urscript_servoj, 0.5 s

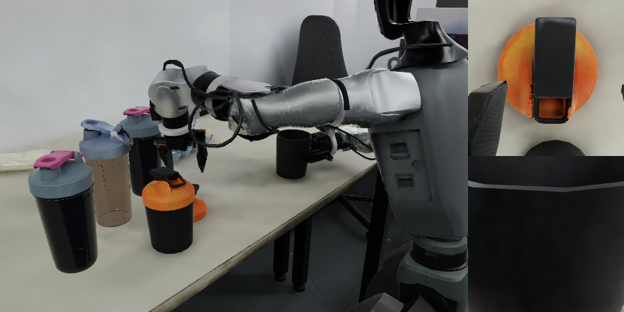R joints -21 -35 23 16 35 -16 57, 277 -57 53, 35 93 -6, 94 -35 -1, 82. L joints -79 74 -56 23 -18 42 -78, 324 242 102, 14 -29 -95, -84 -53 3, 58. Camera -230 706 411, 63 -68 -37, -73 -68 0
servoj([-0.3583, -0.6070, 0.3968, 0.2793, 0.6088, -0.2711, 0.9992]) # right
rq_move(0) # right
servoj([-1.3813, 1.2968, -0.9737, 0.4058, -0.3155, 0.7350, -1.3625]) # left
rq_move(74) # left

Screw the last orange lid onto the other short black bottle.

servoj([-0.3617, -0.6079, 0.3963, 0.2735, 0.6086, -0.2656, 0.9975]) # right
servoj([-1.3839, 1.2961, -0.9761, 0.3915, -0.3006, 0.7421, -1.3567]) # left
rq_move(78) # left
